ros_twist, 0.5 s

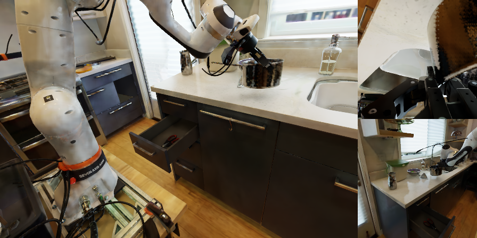R 661 -357 147, 34 -58 -74, 85 53 -3, 8. Camera -94 -567 377, 61 61 -51, 65 -75 -14

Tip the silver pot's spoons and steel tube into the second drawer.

twist: {linear: {x: -0.163, y: 0.206, z: -0.001}, angular: {x: -0.02, y: 0.02, z: -0.07}}
gripper: {position: 0.000}
